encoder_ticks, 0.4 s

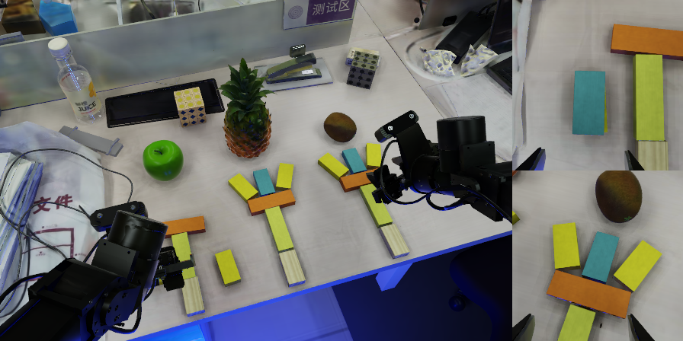R joints -6 79 43 -8 -16 -16, 374 -291 88, 68 21 -70, 29 -96 0, 59. L joints -35 80 53 -35 -19 -30, 296 156 88, 51 0 -86, -1 -100 -1, 47. Camera 3 52 720, 56 -15 -82, -27 -96 0
1979,2945,2537,1954,1863,1864,59,1646,2956,2647,1655,1835,1708,47

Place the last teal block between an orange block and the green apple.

1788,2600,2413,1804,1801,1865,60,1653,2970,2649,1666,1844,1712,46
